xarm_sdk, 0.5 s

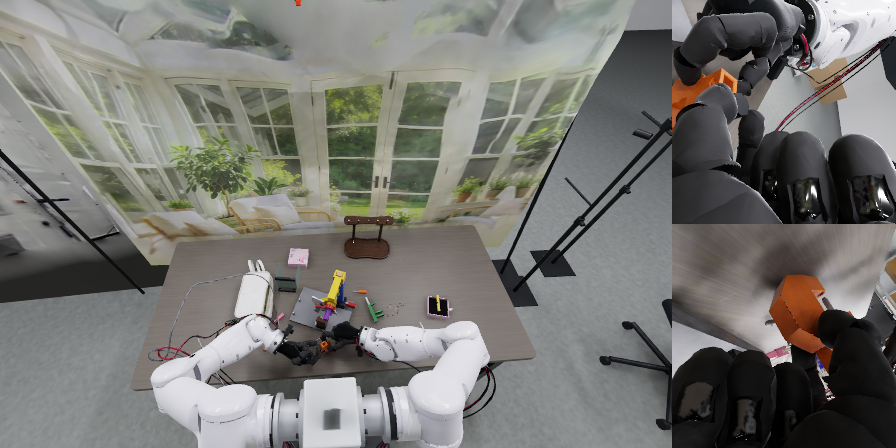R 304 22 49, -45 75 -49, -86 -51 1, 15, tips -13 -137 204, -3 -154 195, -10 -118 108, 4 -116 106, 15 -113 97. L 284 54 87, 47 -75 -46, -86 -51 -4, 13, tips -8 146 195, -1 153 180, -8 128 111, 4 125 96, 20 119 86. Camera -103 -8 1268, 65 -3 -76, -5 -100 -1
right.set_servo_cartesian([304.4, 21.7, 49.4, 179.1, 60.6, -60.2])
right.set_gripper_position(134)
right.move_thumb(-12.7, -137.5, 203.8)
right.move_index(-2.9, -153.6, 194.7)
right.move_middle(-9.8, -117.6, 108.0)
right.move_ring(4.2, -115.5, 106.5)
right.move_little(15.2, -112.7, 96.6)
left.set_servo_cartesian([283.9, 54.4, 86.5, -174.9, -62.7, -63.7])
left.set_gripper_position(117)
left.move_thumb(-8.1, 145.8, 194.9)
left.move_index(-0.7, 153.0, 179.7)
left.move_middle(-7.9, 128.4, 111.2)
left.move_ring(4.3, 124.9, 96.3)
left.move_little(20.3, 118.7, 86.2)

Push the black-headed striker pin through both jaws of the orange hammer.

right.set_servo_cartesian([304.1, 21.9, 49.5, 179.0, 60.5, -60.3])
right.set_gripper_position(0)
right.move_thumb(-12.9, -137.7, 203.8)
right.move_index(-2.9, -153.7, 194.8)
right.move_middle(-9.7, -117.6, 108.1)
right.move_little(15.1, -112.8, 96.4)
left.set_servo_cartesian([283.0, 55.1, 81.1, -175.0, -62.5, -63.5])
left.set_gripper_position(0)
left.move_thumb(-8.4, 145.6, 195.1)
left.move_index(-0.8, 153.5, 180.1)
left.move_middle(-8.0, 128.5, 111.1)
